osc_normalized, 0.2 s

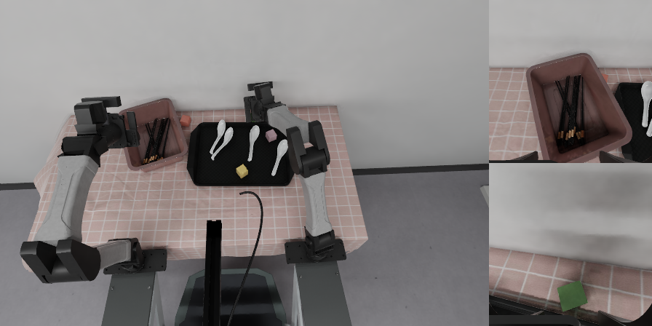R 553 -142 49, 69 16 -70, 16 -98 -7, 64. L 336 294 250, 76 -2 -65, -1 -100 2, 73. Camera -171 -49 979, 48 -3 -88, -6 -100 0

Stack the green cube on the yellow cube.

[0.004, 0.000, -0.005, 0.000, 0.000, 0.000, -0.73, 0.000, 0.000, 0.000, 0.000, 0.000, 0.000, -0.99]
